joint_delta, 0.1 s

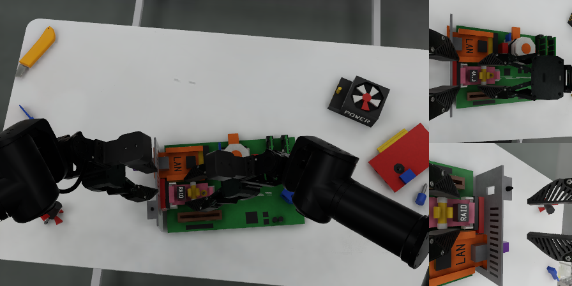R joints -49 -21 85 -72 -23 11 38, 370 112 49, -11 71 -70, 99 16 1, 45. L joints -39 69 -63 -120 26 40 -40, 363 193 140, 8 -48 -88, -99 -17 0, 36. Camera 128 38 1158, 31 3 -95, 10 -99 0

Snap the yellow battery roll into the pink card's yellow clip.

R500500500500500501500513 L500500500500500500500501
